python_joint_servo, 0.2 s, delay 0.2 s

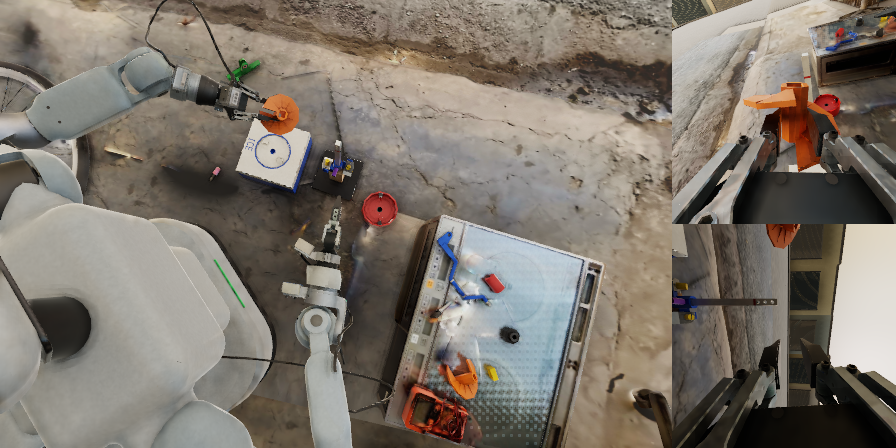R joints -36 29 -52 117 -47 -20 22, 404 -7 389, 70 71 -7, 2 8 100, 22. L joints 99 -45 -52 -110 -23 -2 45, 405 262 370, 66 -65 -37, -75 -63 -23, 26. Camera 319 -126 1253, 6 9 -99, 83 -56 0
right.servo_j([-0.625, 0.512, -0.905, 2.036, -0.812, -0.344, 0.380])
right.gripper.move(0.022)
left.servo_j([1.731, -0.779, -0.904, -1.923, -0.407, -0.036, 0.778])
left.gripper.move(0.026)

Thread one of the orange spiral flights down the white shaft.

right.servo_j([-0.626, 0.511, -0.904, 2.038, -0.811, -0.345, 0.379])
right.gripper.move(0.023)
left.servo_j([1.379, -0.881, -0.601, -1.734, -0.618, -0.122, 0.868])
left.gripper.move(0.000)
